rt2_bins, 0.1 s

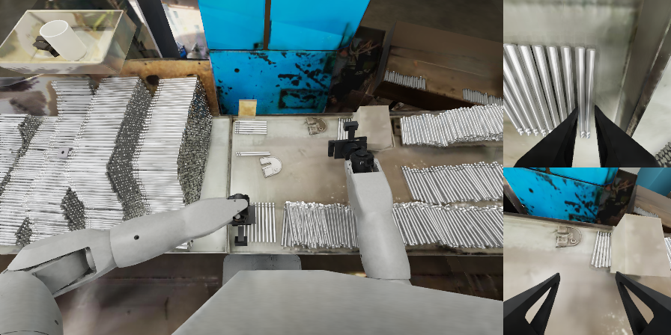R 592 -308 120, 77 -11 -63, 0 -98 17, 89. L 303 98 21, 0 -1 -100, -2 100 -1, 25. Base. Head 0 66. Camera 162 59 840, 40 0 -91, 0 -100 -1

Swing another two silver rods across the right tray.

0 128 128 128 128 128 128 3 128 128 128 128 128 128 185 128 128 128 128 128
